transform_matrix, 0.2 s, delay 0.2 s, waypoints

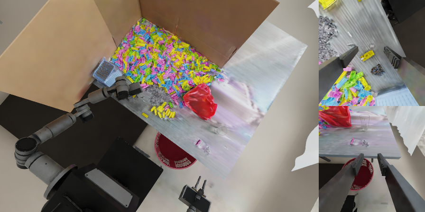R 317 -407 116, 79 -1 -61, 1 -100 3, 31. L 485 238 54, -5 -11 -99, -82 57 -2, 57. Camera 391 -46 1232, 13 9 -99, 57 -82 0
right matrix: 0.608 0.007 0.794 0.317 0.025 -1.000 -0.011 -0.407 0.794 0.026 -0.608 0.116; gripper: 0.031
left matrix: -0.569 -0.821 -0.054 0.485 -0.814 0.571 -0.108 0.238 0.120 -0.018 -0.993 0.054; gripper: 0.057

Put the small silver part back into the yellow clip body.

right matrix: 0.608 0.006 0.794 0.317 0.025 -1.000 -0.011 -0.407 0.794 0.027 -0.608 0.116; gripper: 0.030
left matrix: -0.612 -0.789 -0.059 0.485 -0.785 0.615 -0.072 0.242 0.093 0.002 -0.996 0.053
